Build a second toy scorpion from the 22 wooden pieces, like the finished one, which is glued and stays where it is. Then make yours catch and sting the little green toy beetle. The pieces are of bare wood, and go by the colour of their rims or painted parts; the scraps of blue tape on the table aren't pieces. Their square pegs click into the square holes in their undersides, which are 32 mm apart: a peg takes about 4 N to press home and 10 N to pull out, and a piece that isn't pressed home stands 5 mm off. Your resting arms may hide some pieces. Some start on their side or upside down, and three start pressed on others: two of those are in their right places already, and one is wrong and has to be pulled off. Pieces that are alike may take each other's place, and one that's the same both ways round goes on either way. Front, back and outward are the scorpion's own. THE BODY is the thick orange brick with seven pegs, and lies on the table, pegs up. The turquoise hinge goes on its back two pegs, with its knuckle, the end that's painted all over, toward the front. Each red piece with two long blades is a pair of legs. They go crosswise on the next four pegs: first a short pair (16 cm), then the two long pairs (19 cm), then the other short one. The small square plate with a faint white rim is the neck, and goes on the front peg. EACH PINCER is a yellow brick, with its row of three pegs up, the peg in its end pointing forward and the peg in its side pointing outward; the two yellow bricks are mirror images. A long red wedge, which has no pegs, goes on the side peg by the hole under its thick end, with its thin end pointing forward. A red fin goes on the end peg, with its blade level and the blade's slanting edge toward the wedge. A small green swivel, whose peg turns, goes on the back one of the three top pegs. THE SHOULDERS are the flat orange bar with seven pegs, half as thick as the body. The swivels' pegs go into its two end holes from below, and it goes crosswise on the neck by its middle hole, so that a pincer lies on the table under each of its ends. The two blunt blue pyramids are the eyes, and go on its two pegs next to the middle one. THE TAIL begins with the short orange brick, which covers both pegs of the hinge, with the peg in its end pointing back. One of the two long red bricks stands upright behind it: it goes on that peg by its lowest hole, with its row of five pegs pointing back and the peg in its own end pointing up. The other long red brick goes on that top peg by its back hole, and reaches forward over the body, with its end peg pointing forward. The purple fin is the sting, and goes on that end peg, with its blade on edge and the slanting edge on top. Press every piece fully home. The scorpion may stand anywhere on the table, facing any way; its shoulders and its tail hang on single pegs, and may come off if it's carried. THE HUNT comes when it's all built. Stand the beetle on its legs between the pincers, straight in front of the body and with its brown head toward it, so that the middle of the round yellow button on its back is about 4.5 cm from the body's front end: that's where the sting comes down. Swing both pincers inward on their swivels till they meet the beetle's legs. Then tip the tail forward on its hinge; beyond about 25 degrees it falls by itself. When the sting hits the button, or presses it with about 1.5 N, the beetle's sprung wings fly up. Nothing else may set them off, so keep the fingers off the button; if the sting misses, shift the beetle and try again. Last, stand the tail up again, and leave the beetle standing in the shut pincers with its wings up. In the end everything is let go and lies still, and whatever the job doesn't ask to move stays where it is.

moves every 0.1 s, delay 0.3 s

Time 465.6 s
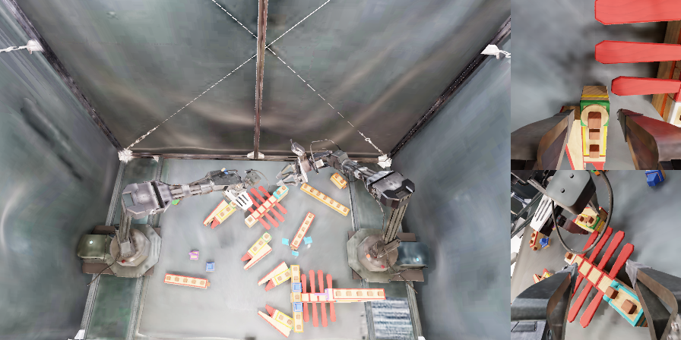C564 R526777370410537475504564577047 L484800354497600498432499573046

R503500494499498498500 L498500501
R506500490499497495500 L499499502
R508501486499495492500
R512501482499494489500
R514502479499493487500
R519504476499492484500
R523505475500491481500
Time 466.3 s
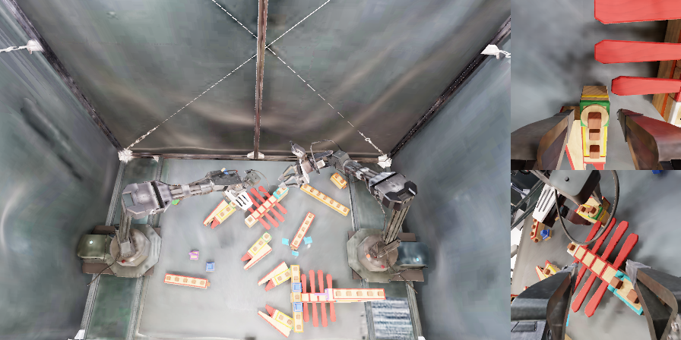C564 R529777366415544470506564576047 L484800353496600497432499573046

R527506477501492479506
R529507479502493478506
R531508484503495478506
R532508487504496478500
R534508492506498477500
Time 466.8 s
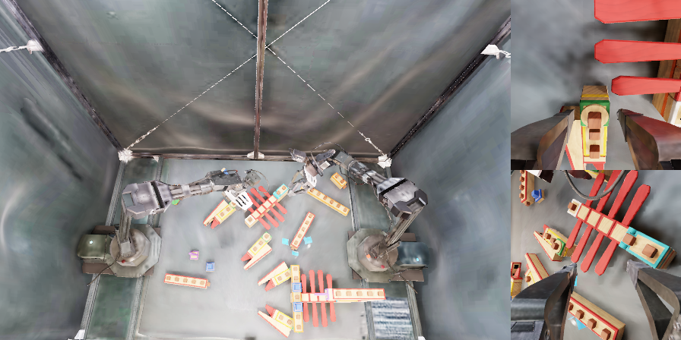C564 R539778358431563463515562577051 L483800353496600497432499573046

R535509495507499477500
R535507499508501478500
R535507501509502479500
R534508505510503481500
R532509507510503482500
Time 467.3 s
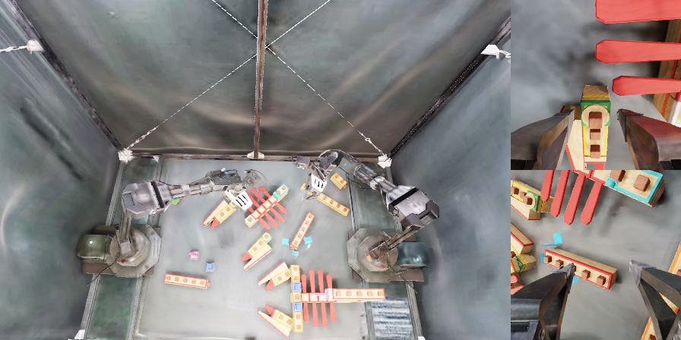C564 R554780354457584467532548581055 L483800354496600497432499573046

R529508509510504484500
R527509509510504485500
R524509510510504486500
R522510511510504487500
R520515510510503489500
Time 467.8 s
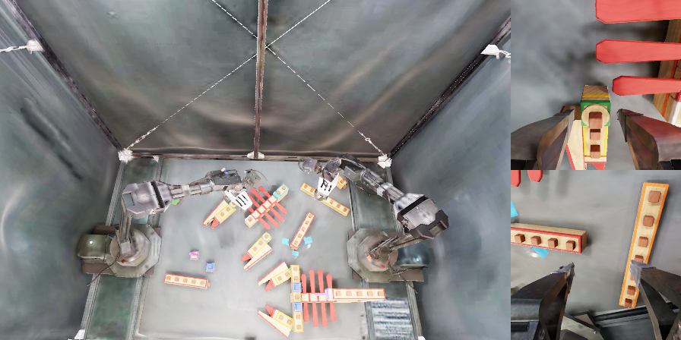C564 R570783357482597483549523584055 L483800354496600497432499573046

R518520510509503490500
R513524507507502493500
R508525504505501496500
R504522501502500497500
R502520500
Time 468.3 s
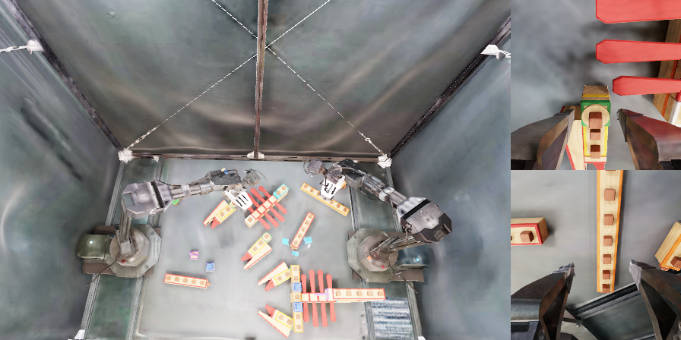C564 R579787361496600496556505583055 L483800354496600497432499573046

R500520499
R500519500
R499515500
R499513499
R499514499
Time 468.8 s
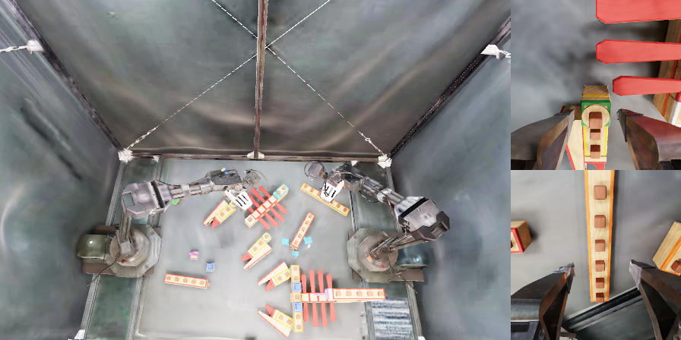C564 R581794362498600500556501583055 L483800354496600497432499573046

R499515499
R499512500
R500512498
R499512499
R499511499
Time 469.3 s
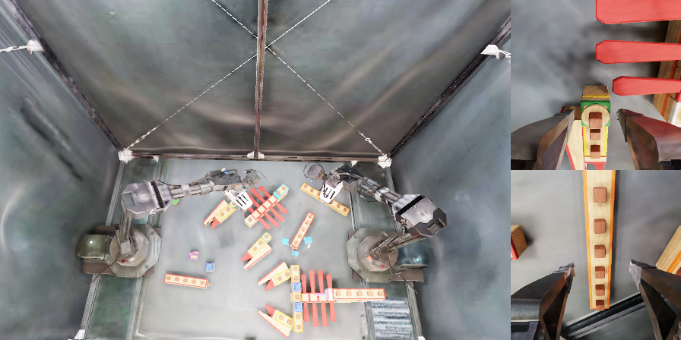C564 R581797362498600500557501582055 L483800354496600497432499573046

R499509498
R499508498
R499507498
R499506499
R499507498
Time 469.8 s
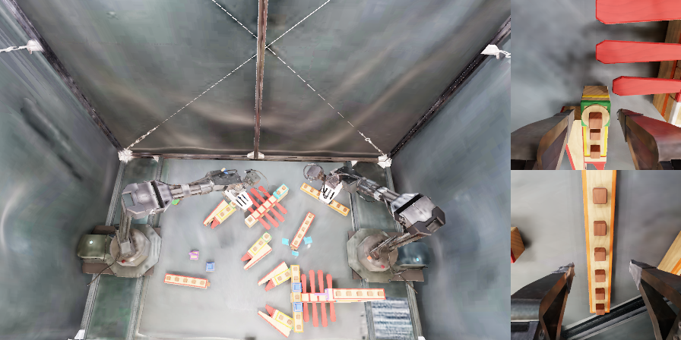C564 R581799362498600500557501582055 L483800354496600497432499573046

R499507498
R499506499
R499507498
R499506499
R499506499
R499507498
R499506499
R499506499
R499506499
R499506499
R499506499
R499507498
R499506499
R499505499
R499504500
R499504499
R500505499
R500504500
R500504499
R499508499
R499512499
R500518498
R500520499500499498500
R500519499
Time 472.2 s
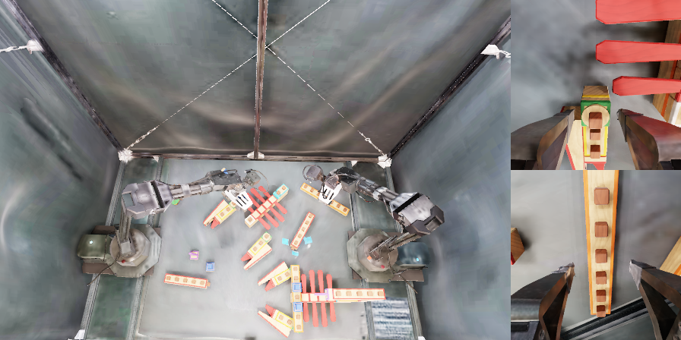C564 R580800362498600500556501583055 L483800354496600497432499573046

R499517499
R500514498
R499511499
R499508499499500499460
R500506498499500499460
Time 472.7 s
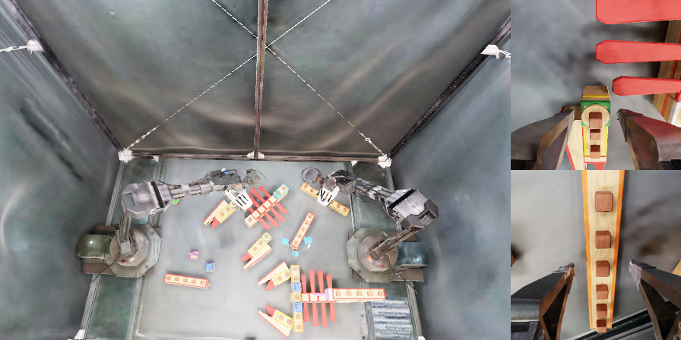C564 R580806362499600501556500583055 L483800354496600497432499573046

R500505498499500499460
R500504499500500499471
R499504499500500500471
R500504499499500499471
R500499499 L499496500
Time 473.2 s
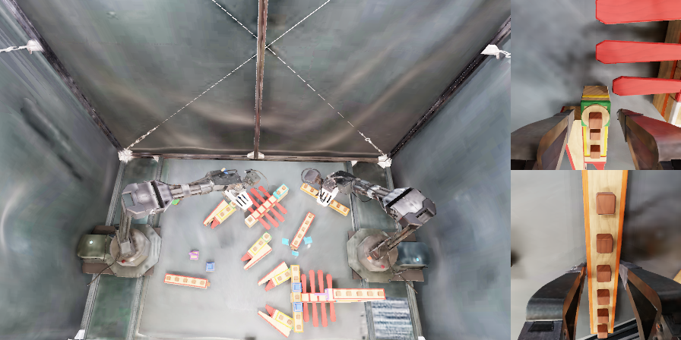C564 R580808362500600500556500583031 L483800354496600497432499573046

R500494499 L500492500
R500484499 L499482500
R498474502 L501473500
R492463506 L492468503501498499500
R487457509502501501490 L484466506501497500500
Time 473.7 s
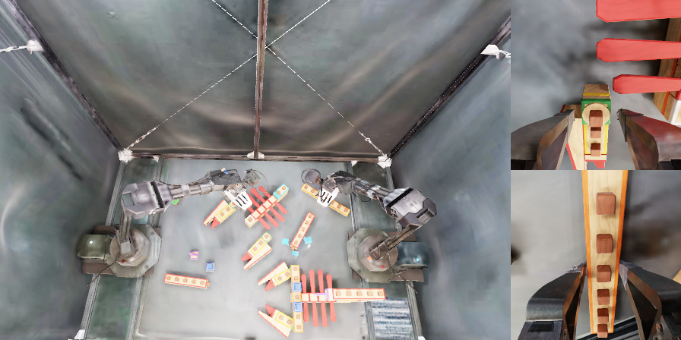C564 R581807360501600498556501583031 L483799353496600497432499573046

R479458510 L475470508500495500500
R473462510501502501490 L468478508500493500500
R471466510 L465484507500493501500
R467471509500502501490 L464487504499493501500
R463477508500502500490 L464489502499493501500
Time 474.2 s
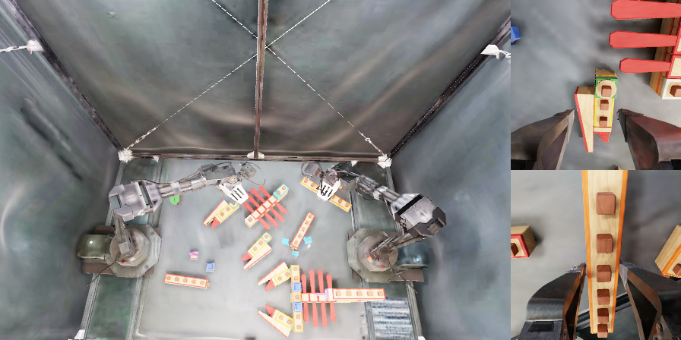C564 R577792362501600498557501582031 L478786355497600498429499571046

R460480507499502500490 L463491503499493501500
R471487505 L474495500499496501500
R469490504500502500490 L476497499499496501500
R464492504500503499490 L474497496499496502500
R457491502500503499490 L469497497499494502500
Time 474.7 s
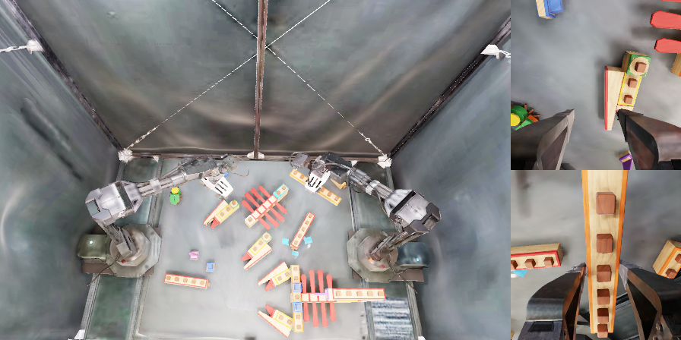C564 R564780365500600497560502580031 L464779358498600498423500563046

R467493501 L476499499499495501500
R467494499500501500490 L477500498499496501500
R464496499500503500490 L476500495499496502500
R457494497500503500490 L473499495499495502500
R468495496 L480501496499496502500
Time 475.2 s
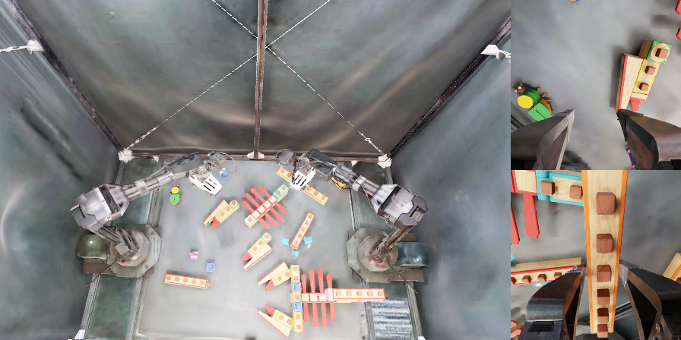C564 R551777364501600496563502578031 L454776358498600498419500558046

R467495494 L481503496499496502500
R463495492501502500490 L479504495499496502500
R457495490500503500490 L476505494498495501500
R468496491 L482505497498496502500
R470497490501501500490 L485509497499497502500
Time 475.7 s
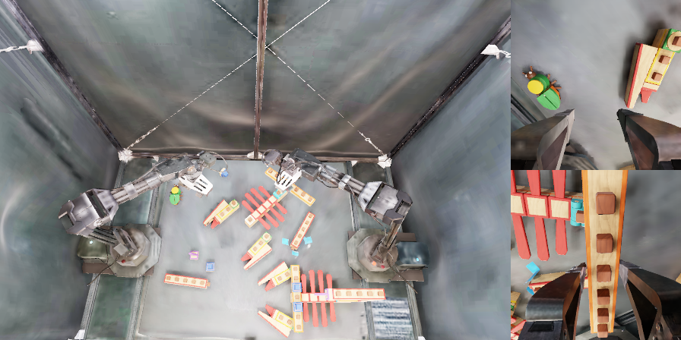C564 R537776363502600495565503576031 L446775356498600498416500554046

R466496489501503500490 L485513494498497502500
R464497486 L484514495499497502500
R462497481501502500490 L487517496499497502500
R461497478501502500490 L492520496498498502500
R468498483 L495518498
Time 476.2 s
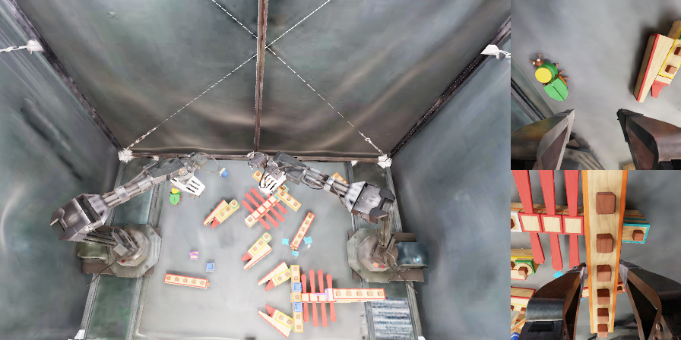C564 R524775358504600493568502573031 L439776355498600498414500550046

R469498480501502500490 L495519498498499502500
R468499477 L496520498
R476498483 L496517498498499502500
R478501481501501500490 L496515498497499502500
R478503480 L497514498497500502500
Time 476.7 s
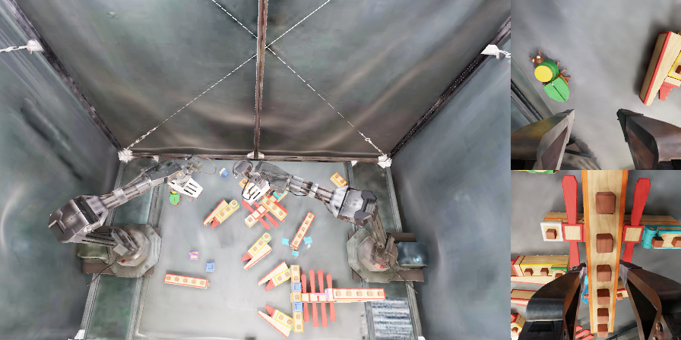C564 R511775349506600493571501571031 L437780354499600499413500549046

R483501486 L497513498497499503500
R485506485 L496511497498500503500
R488509487501501501490 L497509497498500503500
R490508490 L497509497498500503500
R493509493 L497508497498500502500
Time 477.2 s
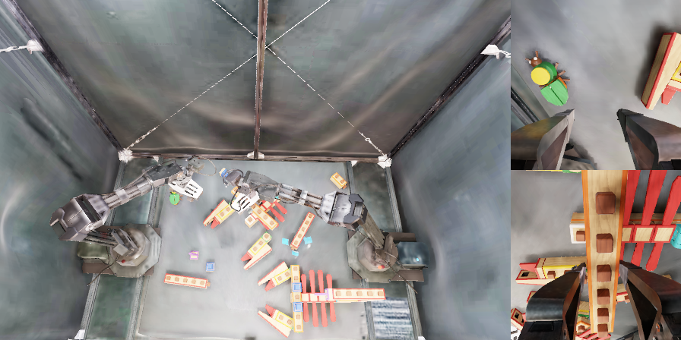C564 R503778341508599492572500570031 L437783355500600498412500548046

R495510494 L497508497498500502500
R497511496 L497507498498500502500
R497507497 L497507497498500502500
R498505497 L497507497498500503500
R498507497 L497507497498500502500
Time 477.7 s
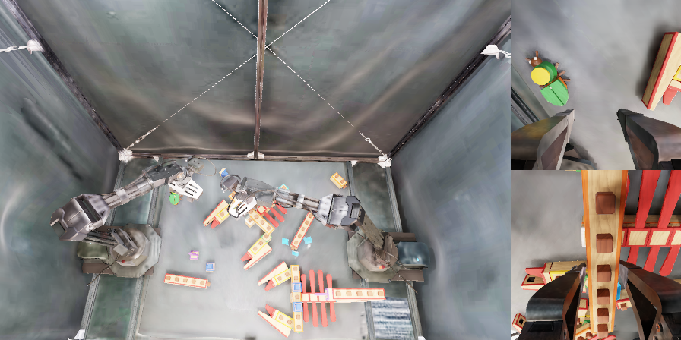C564 R501782337507599493572500569031 L437783355499600499412500548046

R498508496 L498506498498500502500
R497504496 L498507497498500502500
R497504496 L498506497498500502500
R497504497 L497507497498500502500
R498503498 L497507497498500502500
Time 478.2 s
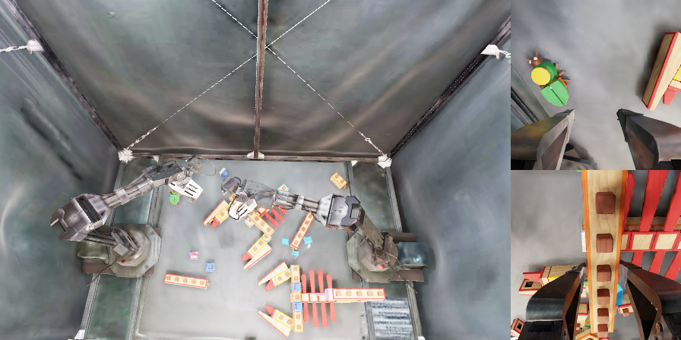C564 R501786337507599493572500569031 L437784355499600499412500548046

R498502498 L497507497498500502500
R498500498 L498507497498500502500
R498500498 L498507497498500502500
R497499498 L498507497498500502500
R498499499 L498507497498500502500
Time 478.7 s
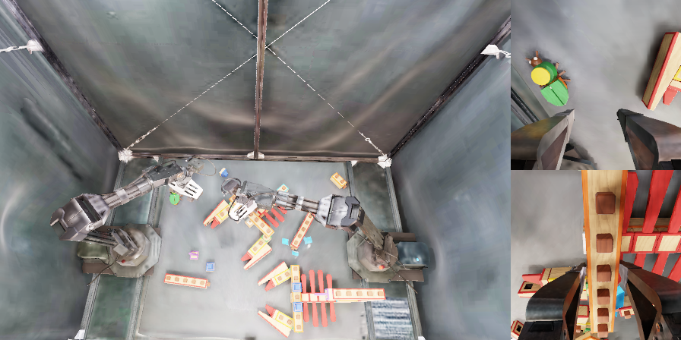C564 R501787336507599493572500569031 L437784355499600499412500548046

R498500498 L498507497498500502500
R498499498 L497506498498500502500
R497499499 L497507498498500502500
R498499499 L497507497498500503500
R498499498 L497507497498500503500
R498499499 L498507497497500502500
R497499499 L498506497498500502500
R497499499 L497507497498500502500
R497499498 L497507497498500502500
R497499499 L498507497498500502500
R497499499 L498507498498500502500
R498499499 L498507497498500502500
R497499498 L497507497498500503500
R497499498 L497507497498500503500
R498499499 L497507498498500502500
R498499500 L497507497497500502500
R498498500 L497507497497500502500
L498507497498500502500
R498499500 L497507497498500503500
L498507498498500502500
R498502500 L498506498498500502500
R497505498 L497507497498500502500
R498507499 L497507497498500503500
R498507498 L498507497498500502500
R499506499 L498507497498500502500
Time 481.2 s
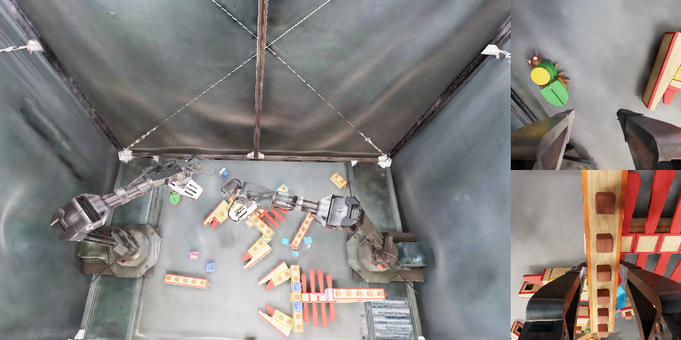C564 R501788336507600493572500569031 L437784355499600499412500548046

R499504499 L497507497498500502500
R499504499 L497507497497500503500
R498503498 L498507498498500502500
R497503498 L497507497498500502500
R495501498 L498507498498500502500
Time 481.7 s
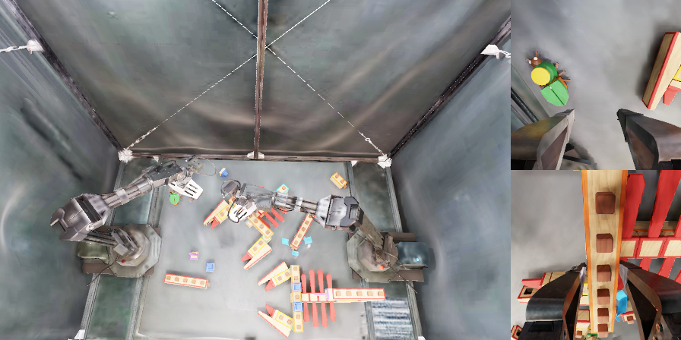C564 R500790336507600493572500569031 L437784355499600499413500548046

R495500499 L498507497498500502500
R495500498 L498507497498500502500
R496499499 L498507497498500502500
R497498499 L497507497498500502500
R499498498 L497507497498500503500
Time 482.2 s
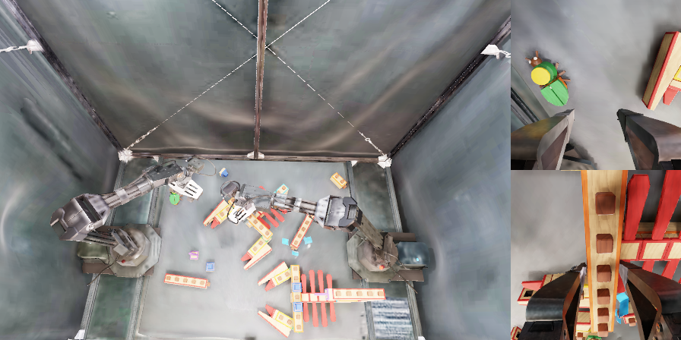C564 R500791335507599493572500569031 L437784355499600499413500548046

R500498497 L497506497498500502500
R500497498 L498506497498500502500
R499496498 L498506497498500502500
R497494498 L498507497498500502500
R495495499 L497506498498500502500
R495495498 L497506498498500502500
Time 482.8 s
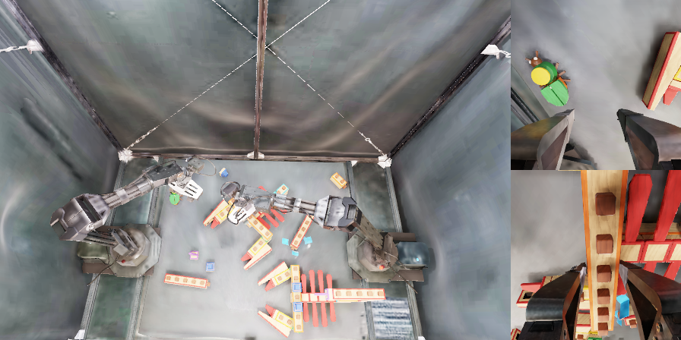C564 R500792335507599493573500569031 L437784355499600499413500548046

R495496498 L497506497498500502500
R496497498 L498506497498500502500
R498498497 L497507497498500503500
R498497498 L498507497498500502500
R498498500 L497506498498500502500
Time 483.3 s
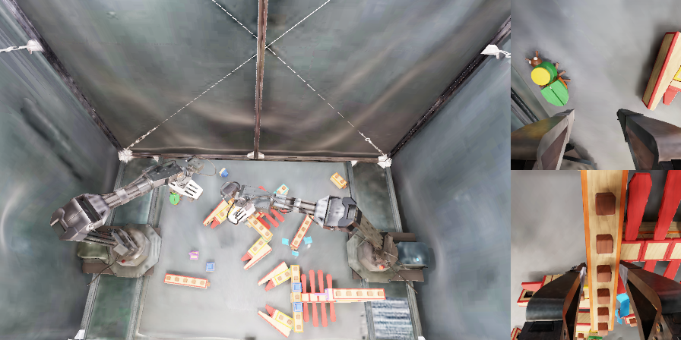C564 R500792335508599493573500569031 L437784355499600499413500548046

R498497499 L497507497497500503500
R498499499 L498507497498500502500
R498500499 L497507497498500502500
R499500499 L498506498
R498500499 L497507497498500502500
R498499500 L498507497498500502500
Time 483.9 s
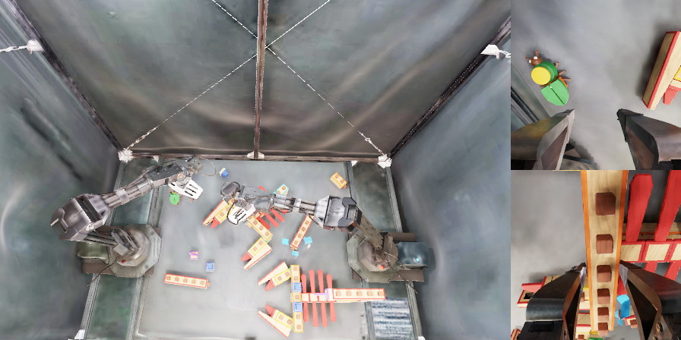C564 R500793335507599493573500569031 L437784355499600498413500548046

R498499500 L498506497498500502500
R499499499 L497506497498500502500
R498498499 L497507497498500503500
R498499500 L497506497498500502500
R498498499 L498506498498499502500
R498499500 L498507497498500502500
R498499499 L498506497498500502500
R498499499 L498506497498500502500
R498499500 L498506497498500502500
R498499499 L497507497498500502500
R498499499 L498507497498500502500
L498506497498500502500
L497506497498500502500
R498498499 L497507498498500502500
R498498499 L498506498498500502500
L497507497498500503500
L497506497498500502500
R499498499 L498506497498500502500
L498507497498500502500
R499498499 L498506498498500502500
R499499498 L498507497498500502500
L498506497498500502500
R499498499 L498507497498500502500
R502500499 L497506498498500502500
R503498499 L498506497498500502500
R502499499 L497507497498500502500
R500499500 L498507497498500502500
L498506497498500502500
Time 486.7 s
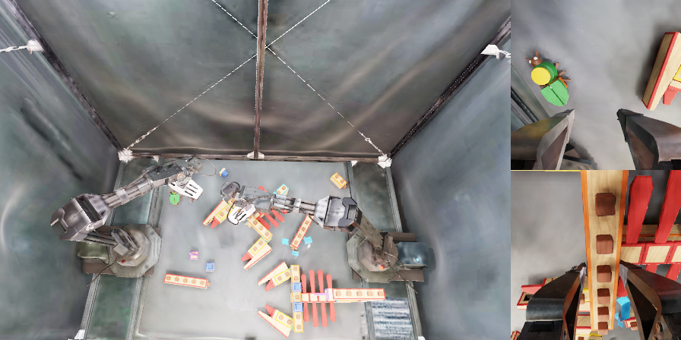C564 R500793335507600493573500569031 L437784355499600499413500548046

R498499500 L498506497498500502500
R499500499 L498506497498500502500
R501500499 L497506497498500502500
R502500498 L497506497498500502500
R503500498 L497506498498500502500
R502499498 L498507497498500502500
R502500498 L498506497498500502500
R500499498 L497507497497500503500
R499498499 L497506497498500502500
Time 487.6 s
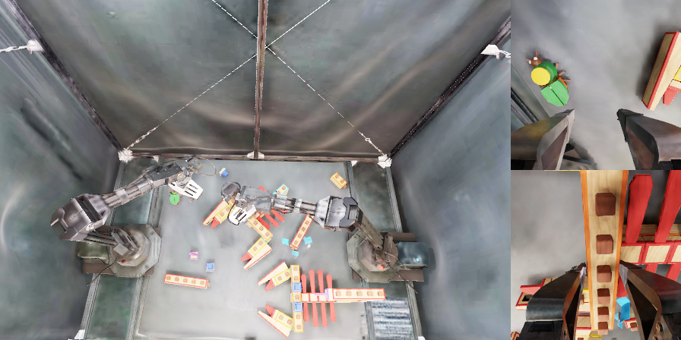C564 R500793335506600494573500569031 L437784355499600499413500548046

R498499499 L498507497498500502500
R498498499 L498507497498500502500
R500501498 L498506497498500502500
R501500498 L498507497498500502500
R501502499 L498506498
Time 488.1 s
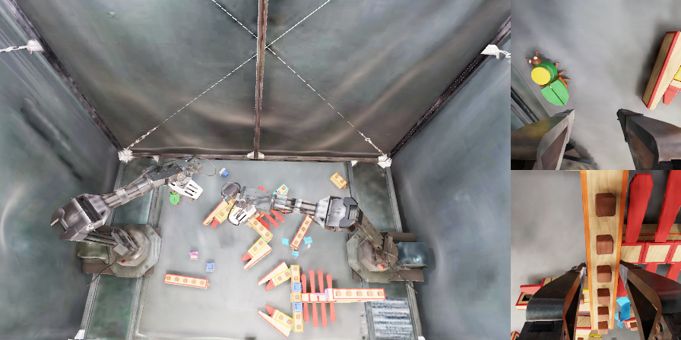C564 R500793335506600494573500569031 L437784355499600498413500548046

R502501500 L498506498
R501500501 L498506498
L498507497498500502500
L498506498
L498506497
R502500500 L498506497
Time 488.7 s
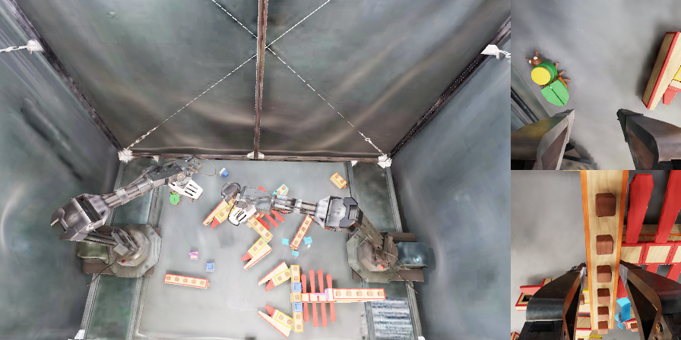C564 R500794335506600494573500569031 L436784355499600498413500548046

L498505498
L498506497
L498506497
L498506498
L498505498
L499505498
L499505498
L498505498
L498505498
L498505498
L498505498
L498505498
L498505498
L499505498
L498505497
L498505498
L498505498
L499505498
L499505498
L499505498
R499500501500503500490 L499504498
R499502503500506500490 L498505498
R499502503500502500490 L498505498
R498502504501496500490 L498505498
R498502505501494500490 L499505498
R497503503501494500490 L498505498
R497503503501499501490 L498505497
R496503504501503501490 L499504498
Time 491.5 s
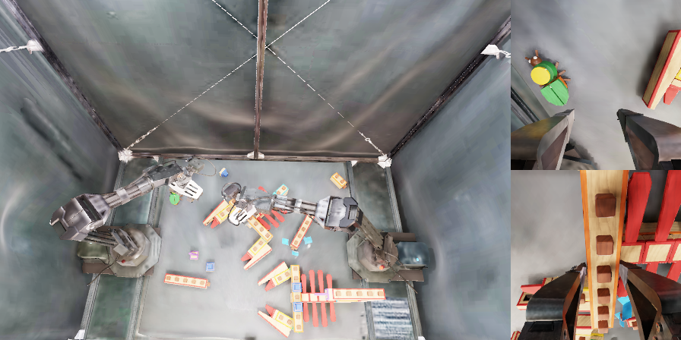C564 R501793334507600493573500568031 L436784355499600498413500548046

R496504504501506501490 L499505498
R497504504501508500490 L499504498
R497504503500505500490 L498505498
R497504505 L498505498
R497504505500497500490 L498505498
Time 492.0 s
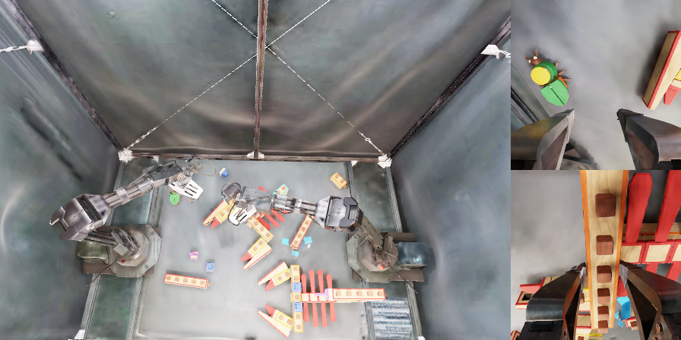C564 R501793335507600493574500568031 L436784355499600498413500548046

R496504505501493500490 L499504498
R496505505501493500490 L499504498
R496505506501495501490 L498504499
R496505504501501500490 L498504498
R497506504501506500490 L499504498
